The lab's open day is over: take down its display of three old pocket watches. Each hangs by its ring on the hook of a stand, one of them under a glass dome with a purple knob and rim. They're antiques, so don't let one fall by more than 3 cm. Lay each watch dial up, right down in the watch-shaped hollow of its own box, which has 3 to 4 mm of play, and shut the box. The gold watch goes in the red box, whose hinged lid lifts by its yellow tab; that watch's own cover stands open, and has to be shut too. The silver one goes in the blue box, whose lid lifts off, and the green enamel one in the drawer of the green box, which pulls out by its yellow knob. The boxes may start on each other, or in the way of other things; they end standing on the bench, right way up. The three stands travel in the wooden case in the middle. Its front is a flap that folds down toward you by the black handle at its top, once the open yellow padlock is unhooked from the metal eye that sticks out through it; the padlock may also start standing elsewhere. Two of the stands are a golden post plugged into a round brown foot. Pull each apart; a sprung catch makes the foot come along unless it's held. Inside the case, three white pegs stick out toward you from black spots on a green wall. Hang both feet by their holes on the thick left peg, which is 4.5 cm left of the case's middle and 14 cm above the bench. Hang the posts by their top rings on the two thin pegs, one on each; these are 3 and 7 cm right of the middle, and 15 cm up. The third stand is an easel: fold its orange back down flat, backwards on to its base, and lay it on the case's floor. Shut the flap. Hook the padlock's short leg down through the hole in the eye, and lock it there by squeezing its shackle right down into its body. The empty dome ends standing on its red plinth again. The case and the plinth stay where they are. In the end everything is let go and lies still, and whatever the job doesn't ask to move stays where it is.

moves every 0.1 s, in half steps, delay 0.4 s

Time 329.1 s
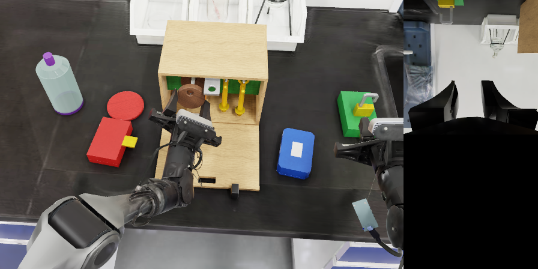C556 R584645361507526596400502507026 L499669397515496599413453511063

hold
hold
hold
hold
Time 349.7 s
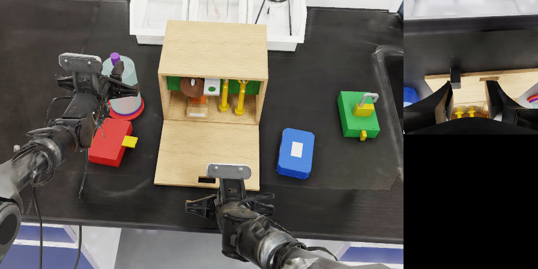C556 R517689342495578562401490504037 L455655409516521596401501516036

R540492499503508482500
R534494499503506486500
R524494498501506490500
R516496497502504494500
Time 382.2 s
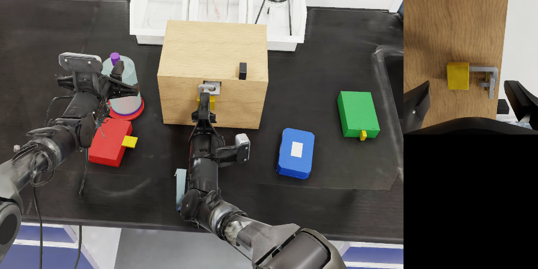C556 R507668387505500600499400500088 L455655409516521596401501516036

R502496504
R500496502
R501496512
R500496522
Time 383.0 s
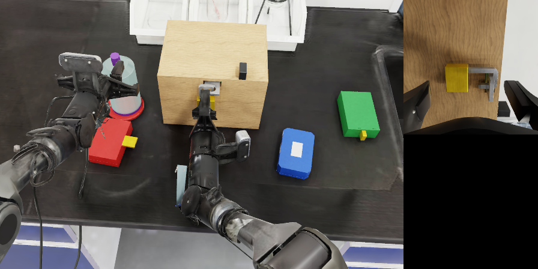C556 R507667389504501600500400501088 L455655409516521596401501516036

R500500522
R499500514
R498500506
R500496500500498500488
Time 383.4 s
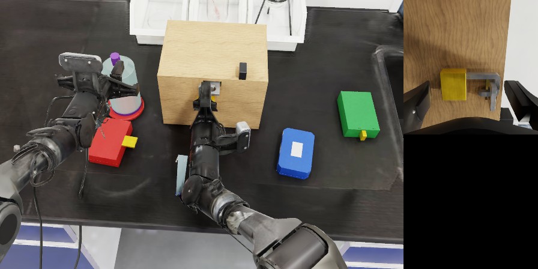C556 R507667395505501600501400501088 L455655409516521596401501516036

R498492500500498500488
R500484498500498500477
R498478498500498500483
R498484498500498500460
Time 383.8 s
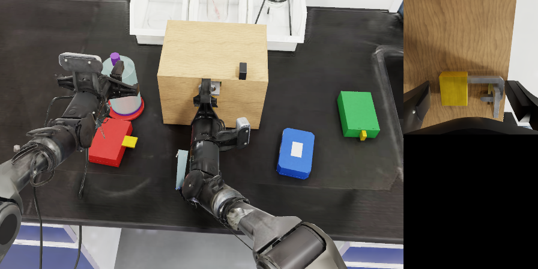C556 R507668397505501600500400501084 L455655409516521596401501516036

R498492498500498500460
R498500498498498500460
R500498498498500500460
R500496498500500500460
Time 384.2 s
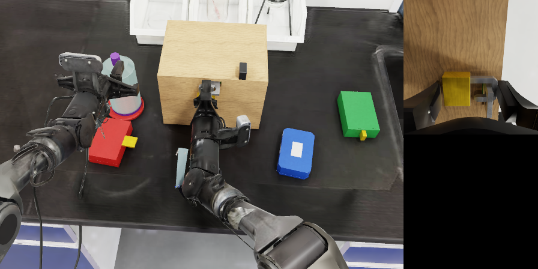C556 R507664397505500600501400500057 L455655409516521596401501516036

hold
hold
hold
hold
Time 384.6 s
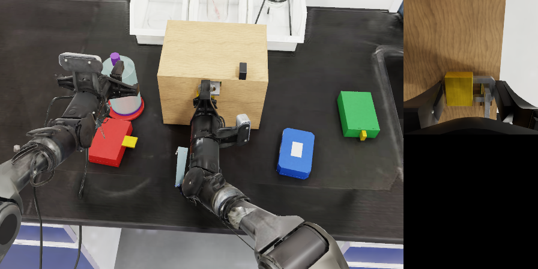C556 R507665397504500600501400500057 L455655409516521596401501516036

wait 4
R500498500500500500522 L480492477498498502500
R500498500500500500522 L460484455
R500500500500500500519 L447476438496496502500
L440472430496494500500
L442476428496492500500
L446486428494494500500
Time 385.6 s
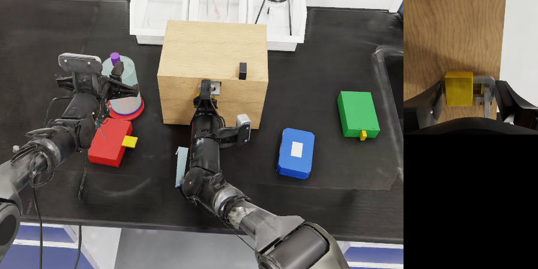C556 R507665397504501600501400501075 L454654407516523596401500516036

L448496426492494501500
L450504422492494501500
L452510421490494503500
L456518421490494503500
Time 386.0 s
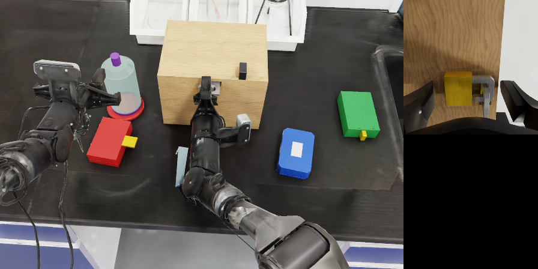C556 R507665397504501600501400501078 L446648397513523596401500514036

L458526421490494501500
L460530421488494501500
L472532448490496501500
L484530475492498501500
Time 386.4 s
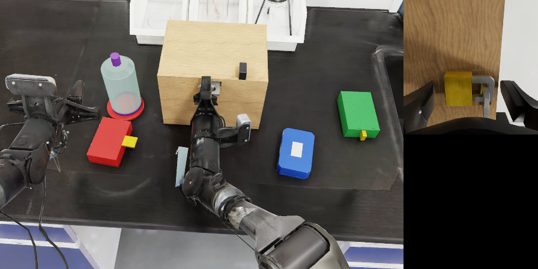C556 R507665397504501600501400501078 L438644382510525596401499510036

R498502474 L492532495492498501500
R496504448 L494534500492498501500
R518484446501498488500 L494532500492498501500
R537460459504498476500 L494532500492498499500
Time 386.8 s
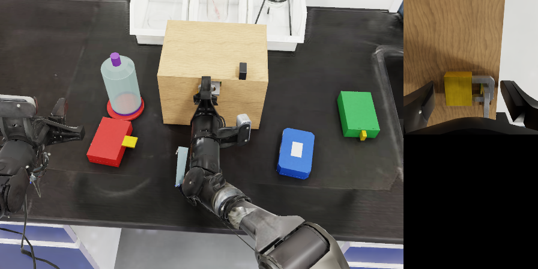C556 R507665397504501600501400501078 L434643373508526596400499509036

R555444482505496465500 L494530500492498499500
R574440502507498459500 L494524502494498498500
R563456511505500465500 L496518502
R563468509501498464500 L498510500
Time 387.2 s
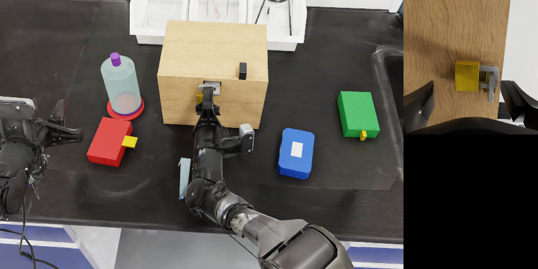C556 R509665389503504600495400504078 L433644372508527596400499509036

R565472505499498460500 L500504500
R550480504497498466500
R558476502499498464500
R566476499497498460500
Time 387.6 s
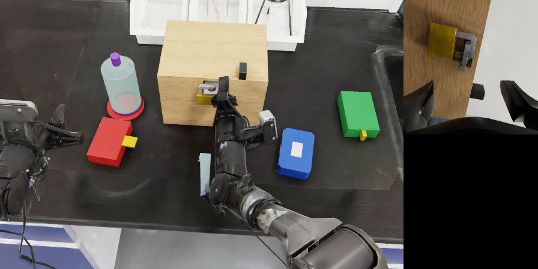C556 R520656390502501600477403501078 L433647372508529595400499508036

R552486498498500468500
R560484495497500466500
R567486491497500462500
R554494494498500468500
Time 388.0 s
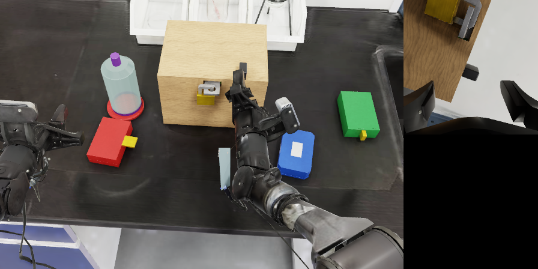C556 R530651390499503600459409502078 L433647372507529595400499508036

R560492491497502466500
R567492487495502462500
R579496478492502454500
R586494475492502452500
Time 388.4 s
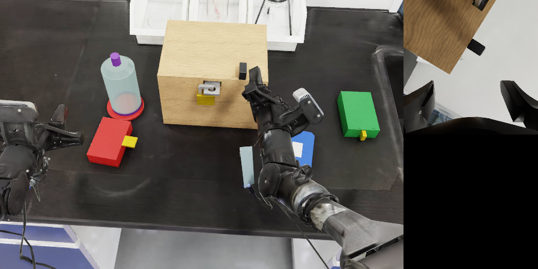C556 R540647388498505600442418503078 L433647372507529595400499508036

R586500469492502452500
R584504467490502453500
R581510464488502453500
R579512462488502455500
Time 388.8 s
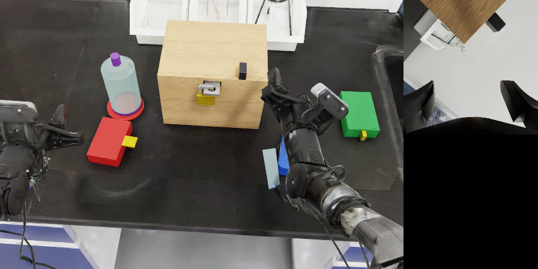C556 R551644384498508600425434504078 L433647372507529595400499508036

R579518458486502455500
R579522456486504455500
R573526458485504459500
R563528463487504465500
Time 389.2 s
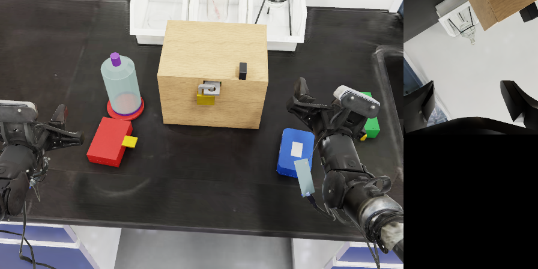C556 R564642377499514599410457505078 L433647372507529595400499508036

R552528470488504473500
R535526485491504487500
R529526490491504491500
R527526492493504492500
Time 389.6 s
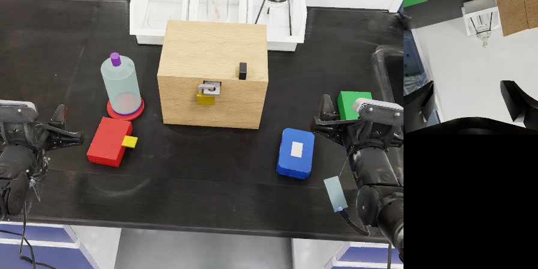C556 R575642368503520598402482506078 L433647372507529595400499508036

R527528492493504492500
R526528494494504494500
R522528496494506496500
R522528496494506498500
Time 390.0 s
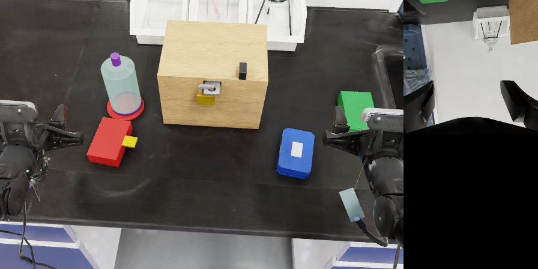C556 R579643364504523597400493506078 L433647372507529595400499508036

R522528496494506498500
R524528498494506500500
R520526502494506502500
R515526507494504504500
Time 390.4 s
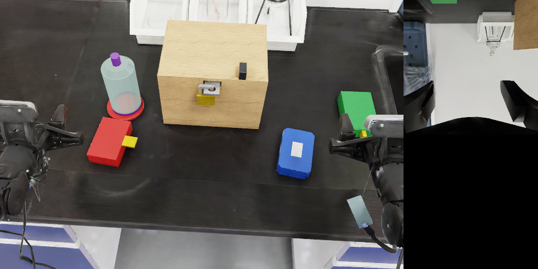C556 R582643361505524597400501505078 L433647372507529595400499508036

R511526509494504506500
R509526509497506508500
R509524511497506510500
R509524511499506510500
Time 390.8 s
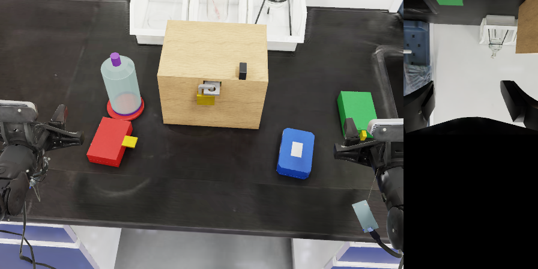C556 R584643360506525597400504505078 L433647372507529595400499508036

R507522510499506508500
R507516510499504508500
R504508506
R500502504
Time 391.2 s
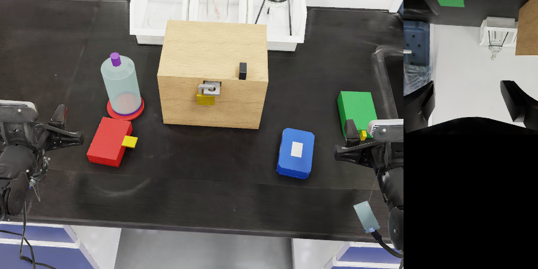C556 R584644360506526596400505505078 L433647372507529595400499508036

hold
R498496502
R498496502
hold
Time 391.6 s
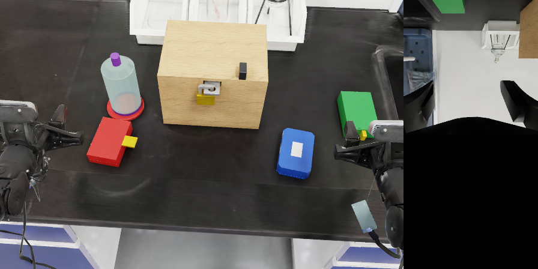C556 R585647360508528596400501508078 L433647372507529595400499508036

hold
hold
hold
hold
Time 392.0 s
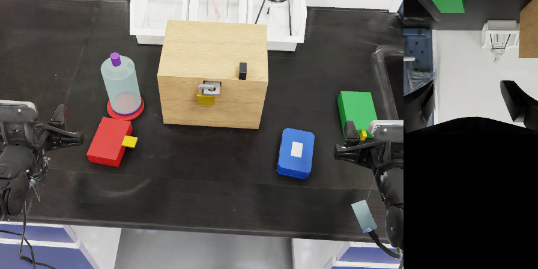C556 R585647361507527596400501508078 L433647372507529595400499508036

hold
hold
hold
hold
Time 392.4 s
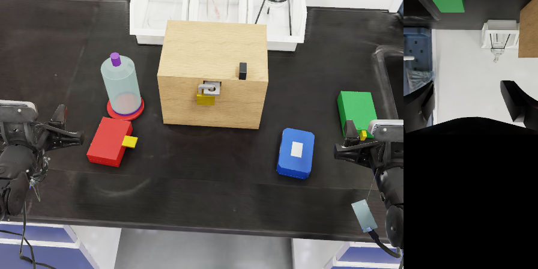C556 R585647361507527596400501507078 L433647372507529595400499508036

hold
hold
hold
hold
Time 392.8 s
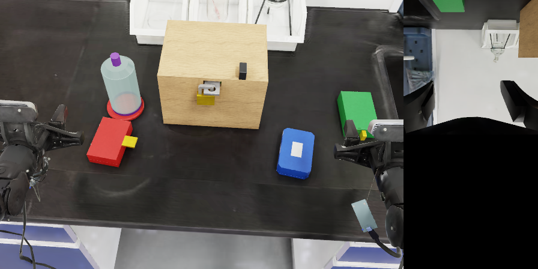C556 R585647361507527596400501507078 L433647372507529595400499508036

hold
hold
hold
hold
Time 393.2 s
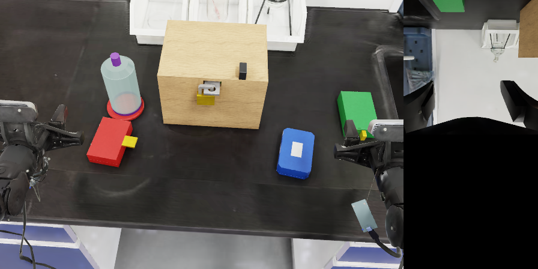C556 R585647361507527596400501507078 L433647372507529595400499508036

done
